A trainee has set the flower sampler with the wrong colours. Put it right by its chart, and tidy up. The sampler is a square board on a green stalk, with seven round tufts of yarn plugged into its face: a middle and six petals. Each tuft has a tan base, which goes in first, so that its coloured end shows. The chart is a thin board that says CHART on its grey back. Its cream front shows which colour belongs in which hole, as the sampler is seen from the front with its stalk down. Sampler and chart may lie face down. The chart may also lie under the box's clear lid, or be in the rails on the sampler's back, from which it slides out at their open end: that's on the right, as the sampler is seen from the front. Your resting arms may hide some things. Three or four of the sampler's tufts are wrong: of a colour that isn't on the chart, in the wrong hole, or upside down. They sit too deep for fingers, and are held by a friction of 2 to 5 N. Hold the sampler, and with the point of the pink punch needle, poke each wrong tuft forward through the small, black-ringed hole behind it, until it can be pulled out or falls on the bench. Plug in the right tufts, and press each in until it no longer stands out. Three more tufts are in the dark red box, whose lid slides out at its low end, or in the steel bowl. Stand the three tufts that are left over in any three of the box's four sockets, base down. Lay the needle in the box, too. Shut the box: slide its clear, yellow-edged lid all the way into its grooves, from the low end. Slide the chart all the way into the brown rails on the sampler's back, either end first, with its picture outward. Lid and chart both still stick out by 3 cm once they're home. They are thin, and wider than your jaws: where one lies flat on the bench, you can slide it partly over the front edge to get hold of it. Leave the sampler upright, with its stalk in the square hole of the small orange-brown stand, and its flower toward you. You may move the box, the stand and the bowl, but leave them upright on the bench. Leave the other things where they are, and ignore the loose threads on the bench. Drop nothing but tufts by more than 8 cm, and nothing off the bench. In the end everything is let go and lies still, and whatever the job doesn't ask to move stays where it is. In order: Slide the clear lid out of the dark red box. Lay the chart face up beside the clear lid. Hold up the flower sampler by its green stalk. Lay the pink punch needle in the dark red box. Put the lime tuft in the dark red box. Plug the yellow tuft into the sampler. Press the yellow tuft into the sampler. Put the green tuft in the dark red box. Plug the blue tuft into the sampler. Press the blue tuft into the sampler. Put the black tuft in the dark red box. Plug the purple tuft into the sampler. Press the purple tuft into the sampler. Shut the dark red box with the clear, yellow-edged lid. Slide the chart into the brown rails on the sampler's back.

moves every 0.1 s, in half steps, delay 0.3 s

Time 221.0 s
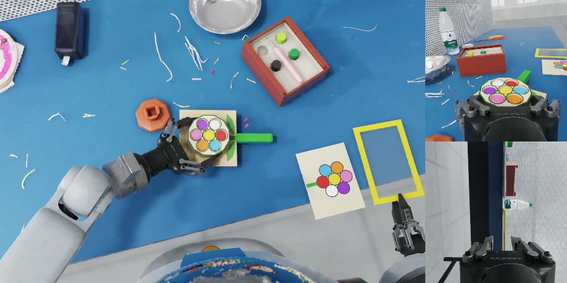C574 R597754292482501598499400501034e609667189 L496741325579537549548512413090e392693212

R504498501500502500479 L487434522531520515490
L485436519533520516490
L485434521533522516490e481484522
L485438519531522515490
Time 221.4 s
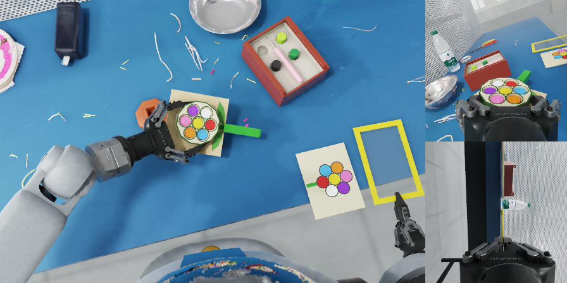C574 R597754293482500598499400500003e608668188 L491733330580539545533535412090e385688218

R498482500 L485436521531520515490
R498462502e504470480 L484440517531520517490
R479452522502490500498 L486442515531522517490
R458450542502482500498 L487446513529522517490
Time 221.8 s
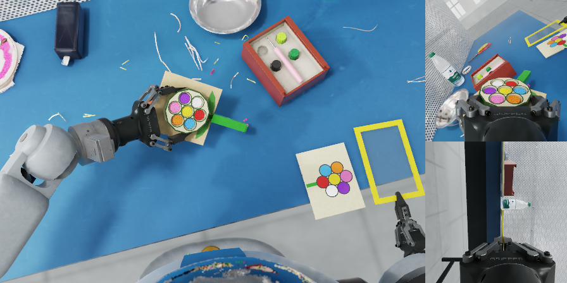C574 R597753293483501598499400500003e609667188 L485725334581541542514556418090e381684223

R467462538502486500498 L494458507518514510490
R471472528502488500498 L493460503518514512490
R467480530500488500498 L487456501525520518490
R463474537502486500498 L483452504528522523490
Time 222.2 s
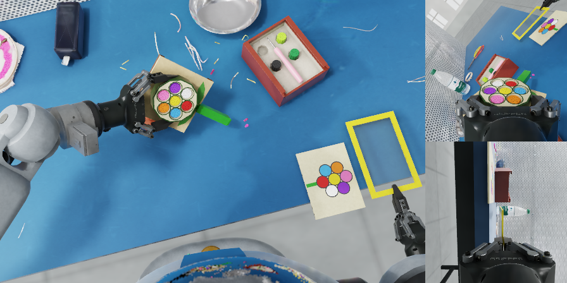C574 R593747297476502597499400502003e612661188 L480718337580545539496570429090e376679228

R461472536502484500498 L482456500525522524490
R463472539502484500498 L482458496523522524490
R463472539502486500498 L482462496523522526490
R463472539502486500498e529488535 L481466492521522525490
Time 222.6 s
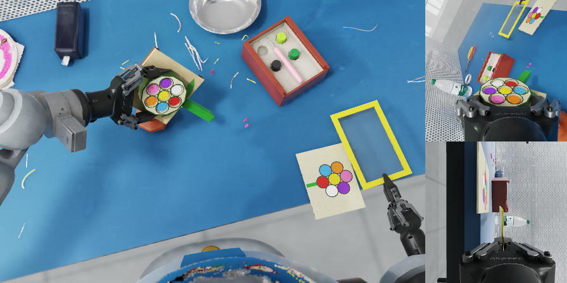C574 R587744302467504594498400503003e616659191 L474713338577552537476577441090e373674231

R461470538502484500498e531488538 L482470488521522527490
R468476534502488500498 L481476484520520529490
R476478525502492500498 L483474482518520529490
R479482520502492500498 L482478480518520531490
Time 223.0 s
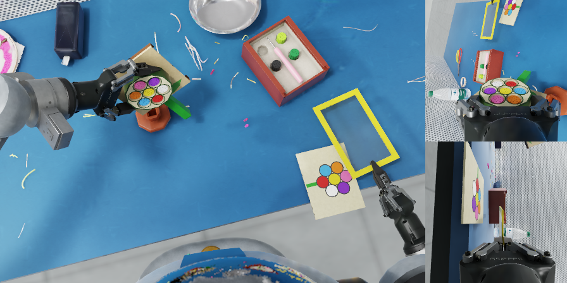C574 R580741309458505591497400504003e621658196 L467709338570562535454577456090e369668234

R479480522502492500498 L482478482518520531490
R481482522502492500498 L484480478514520528490
R484482519502494502498 L489482483514518521490
R486484515502496500498 L495484487513514517490
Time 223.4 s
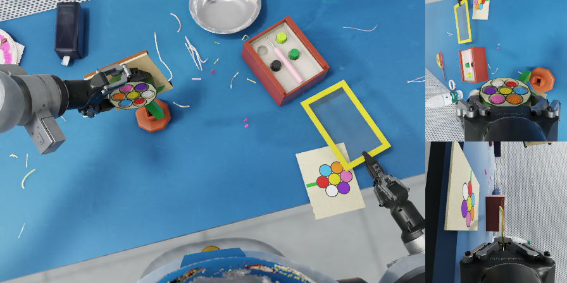C574 R575739313452506588496400505003e624656200 L460707336558573536432568471090e366663235

R491486512 L503488488508510510490
R493486513504496501498 L505488489507510508490
R494488511 L501490488506510510490
R494488511 L500488490506510510490e491476504
